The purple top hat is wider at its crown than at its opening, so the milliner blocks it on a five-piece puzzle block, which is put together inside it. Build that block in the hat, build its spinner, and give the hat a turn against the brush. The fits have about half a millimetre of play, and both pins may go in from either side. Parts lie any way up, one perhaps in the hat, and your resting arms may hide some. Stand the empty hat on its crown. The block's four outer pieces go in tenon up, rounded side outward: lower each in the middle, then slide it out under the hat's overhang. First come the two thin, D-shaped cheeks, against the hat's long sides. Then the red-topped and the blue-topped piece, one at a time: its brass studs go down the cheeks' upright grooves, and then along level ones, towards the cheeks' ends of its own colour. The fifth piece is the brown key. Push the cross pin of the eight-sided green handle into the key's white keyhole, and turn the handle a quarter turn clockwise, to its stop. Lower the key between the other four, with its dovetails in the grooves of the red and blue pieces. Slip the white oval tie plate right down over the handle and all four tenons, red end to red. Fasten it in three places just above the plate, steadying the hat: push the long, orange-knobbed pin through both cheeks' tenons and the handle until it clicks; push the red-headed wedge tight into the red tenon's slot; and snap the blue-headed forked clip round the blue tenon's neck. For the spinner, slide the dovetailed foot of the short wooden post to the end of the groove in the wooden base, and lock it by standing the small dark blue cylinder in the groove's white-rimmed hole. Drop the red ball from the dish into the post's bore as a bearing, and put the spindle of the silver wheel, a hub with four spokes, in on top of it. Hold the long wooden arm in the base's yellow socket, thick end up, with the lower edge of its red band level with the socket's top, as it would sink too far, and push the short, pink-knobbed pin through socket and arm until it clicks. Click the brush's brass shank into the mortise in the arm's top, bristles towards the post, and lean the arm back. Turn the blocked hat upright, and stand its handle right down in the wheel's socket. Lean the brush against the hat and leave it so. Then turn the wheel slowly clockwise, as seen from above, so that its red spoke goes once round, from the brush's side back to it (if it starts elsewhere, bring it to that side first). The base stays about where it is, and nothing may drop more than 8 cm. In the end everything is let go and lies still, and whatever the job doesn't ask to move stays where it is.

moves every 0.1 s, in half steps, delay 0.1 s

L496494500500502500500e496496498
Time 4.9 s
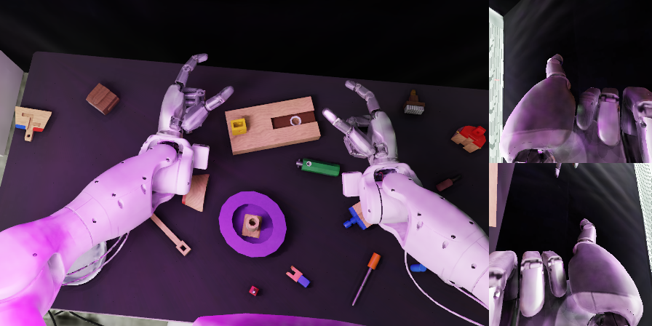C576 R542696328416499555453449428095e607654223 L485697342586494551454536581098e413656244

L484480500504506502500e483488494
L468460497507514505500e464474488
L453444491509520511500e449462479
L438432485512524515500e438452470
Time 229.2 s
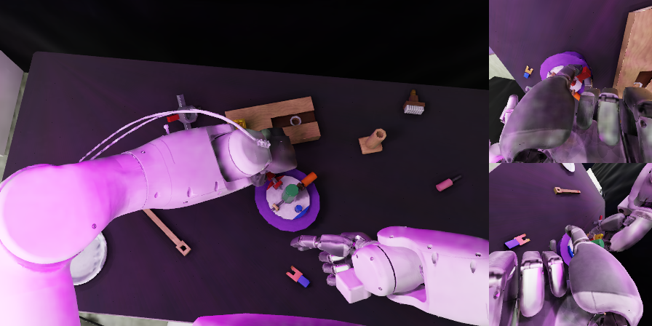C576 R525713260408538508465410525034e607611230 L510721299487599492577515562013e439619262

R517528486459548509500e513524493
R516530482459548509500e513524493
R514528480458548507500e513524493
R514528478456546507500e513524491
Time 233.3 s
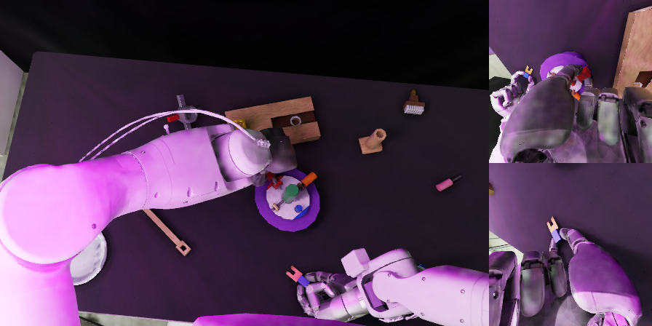C576 R530736243444565551568501573013e613634224 L510721299487599492577515562013e439619262

R500478500
R502474500
R502472500
R500472502
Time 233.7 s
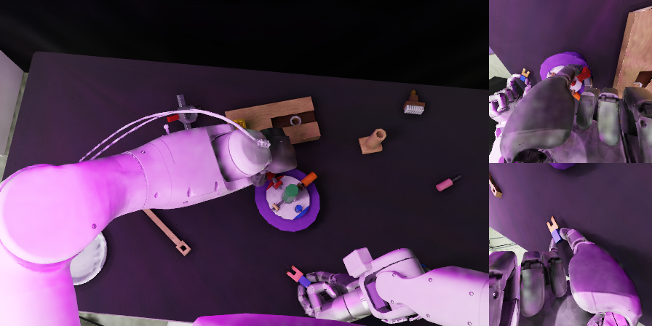C576 R530731243444565551568501573013e615631222 L510721299487599492577515562013e439619262

R500472502
R502480500
R502492500
hold
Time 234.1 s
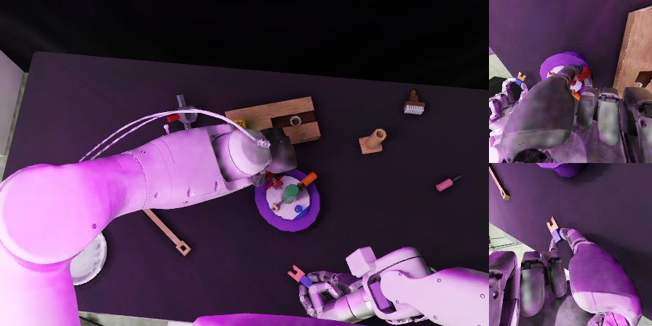C576 R530726244444565551568501573013e616628220 L510721299487599492577515562013e439619262

Re503506494
Re503506494
hold
hold
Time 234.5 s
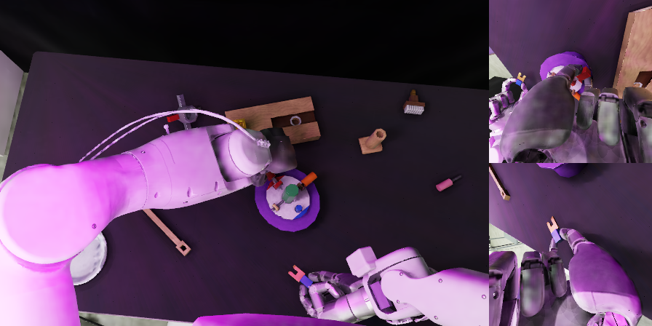C576 R530726244444566551568501573013e617629219 L510721299487599492577515562013e439619262

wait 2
R498498516502502502490e502508496
R500494554507508511490e507524487
R510486593510516521490e512538477
R528482610511520523490e513544468
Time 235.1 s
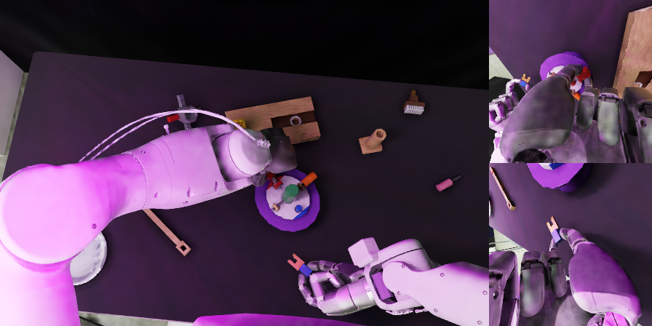C576 R530725252442560556571503570013e617632218 L510721299487599492577515562013e439619262

R543486598510520517490e513538468
R537492562505516510490e508524477
R517496522500508504490e503508490
R504500502
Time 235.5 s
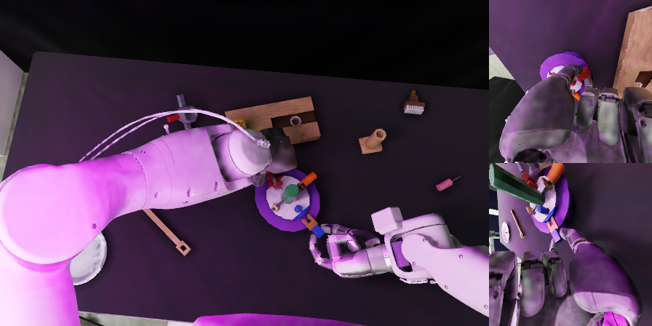C576 R537722269444550566578507562013e619638213 L510721299487599492577515562013e439619262

hold
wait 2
R498496502494500499490
R494494505488500499490
R493496507494500499490
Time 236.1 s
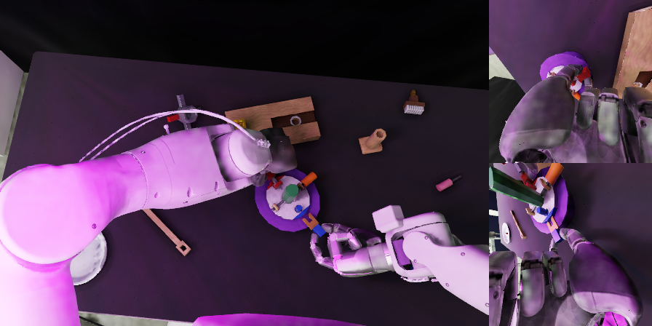C576 R536722269444554563579510561013e619638213 L510721299487599492577515562013e439619262

R493498507
R495500507
R496500504
R496500502
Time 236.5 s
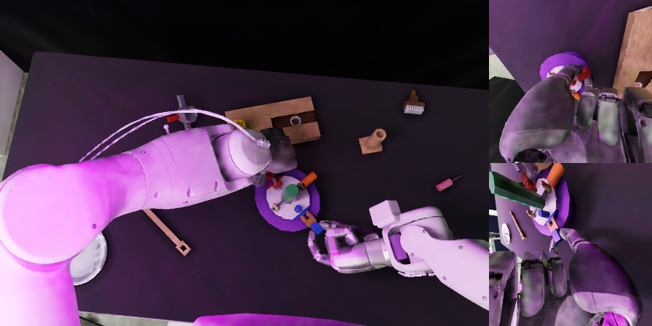C576 R536722270445554563579509561013e618638215 L510721299487599492577515562013e439619262

R496502504
R496502504
R496502504
R496502504500500502490
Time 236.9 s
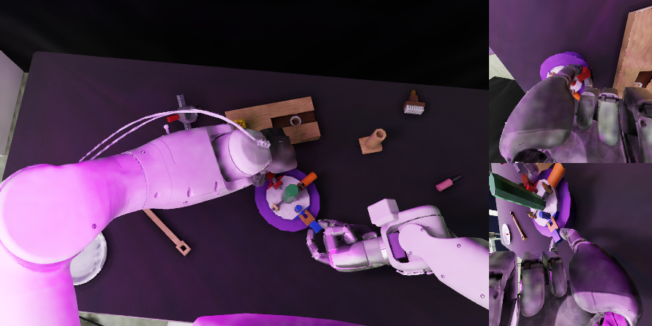C576 R535722271445554563579509561013e618638215 L510721299487599492577515562013e439619262

R496500502
R496500504
R494502505502498500490
R496502504
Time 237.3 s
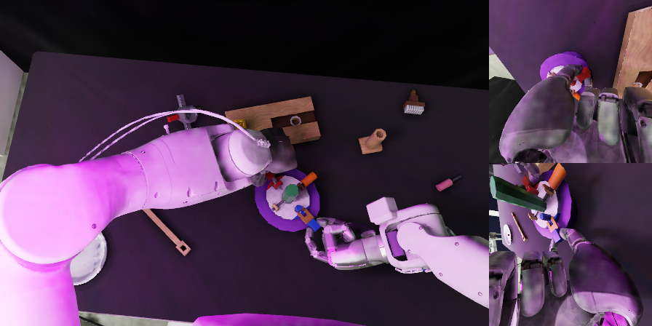C576 R534722272444553564579510561013e617639216 L510721299487599492577515562013e439619262

R496500504502500502490
R494500505
R494500505
R494500505502500502490
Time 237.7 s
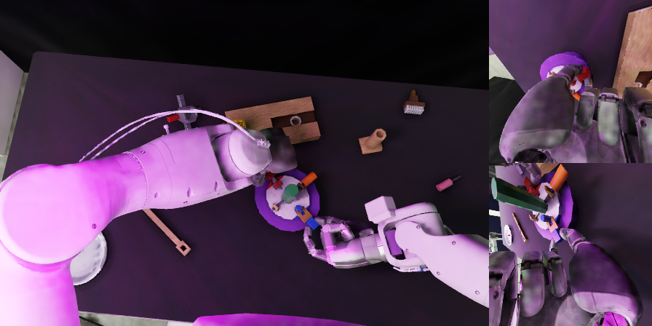C576 R533722273443552564578510561013e617639217 L510721299486599493577515562013e439619262

R496500504
R498500502
R498498502
hold
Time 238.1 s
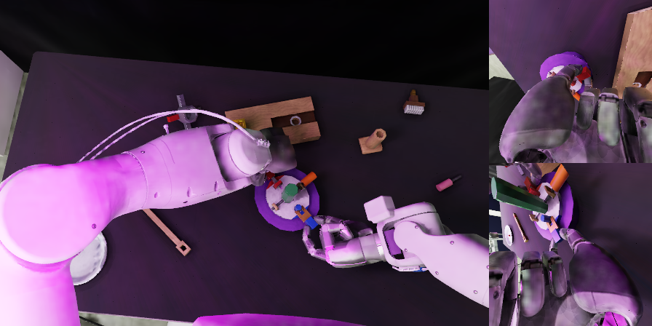C576 R533722273443551564578510562013e617640217 L510721299486599493577515562013e439619262

hold
R496498504
R495498507
R495498507
R495498507500502500490
R495498507
R495498509
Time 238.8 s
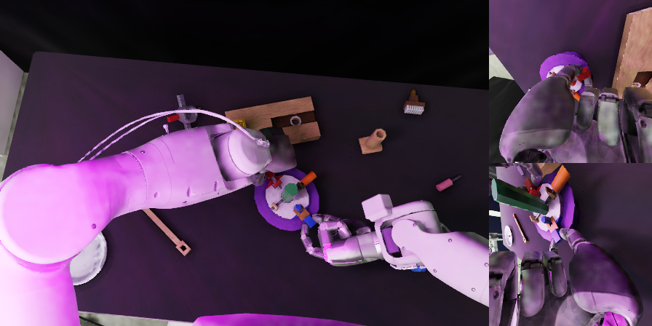C576 R532722274443552564578510561013e616640218 L509721300486599493577515562013e439619262

R495498509
R495498509500502500490
R495498509
R495498507
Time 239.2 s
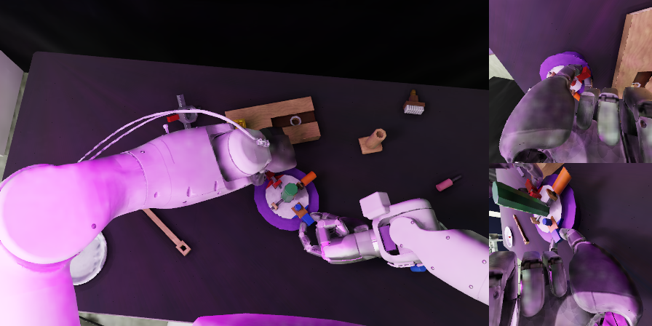C576 R531722275444552564579510561013e615640219 L509721300486599493577515562013e439619262

R496498504
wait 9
R500498502
hold
R500498502
R500498502500502500517
R498498502500502500517
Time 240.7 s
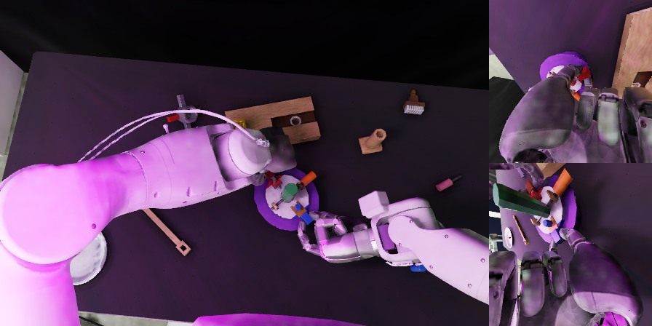C576 R531722275444552565579510561013e615640219 L509721300486599493577515562013e439619262

R500498502500500500512
R500500500
hold
hold
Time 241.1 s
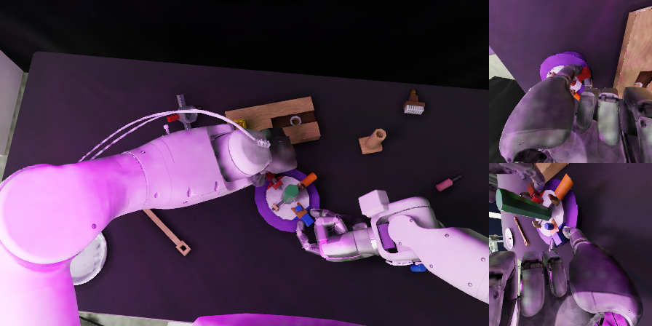C576 R531722276444552565579510560024e615640219 L510721299487599492577515562013e439619262

hold
R506490495
R509480491
R509480491
R509480491
R511478491
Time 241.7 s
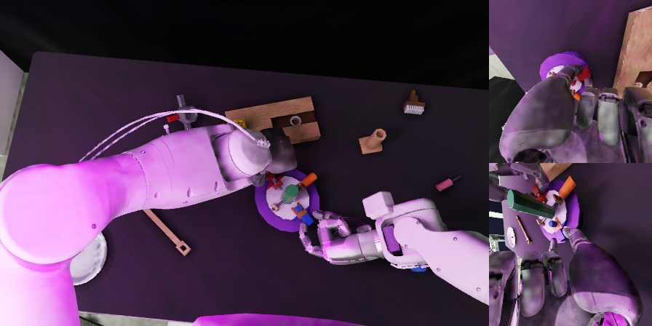C576 R532718274444552565579510560024e617638217 L510721299487599492577515562013e439619262

R511476491
R511476491
R511478491
R506488495
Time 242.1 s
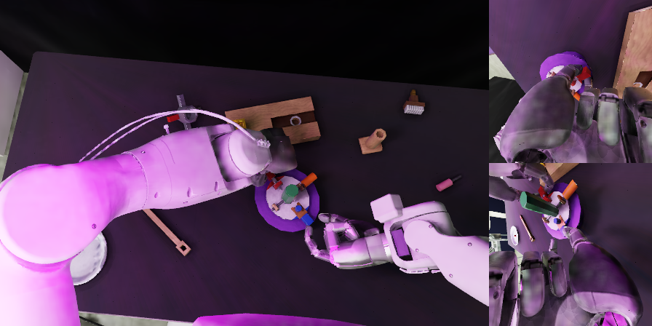C576 R534713272444552565579510560024e620635213 L510721299487599492577515562013e439619262

hold
hold
hold
L500500500500500500518
L500500500500500500518
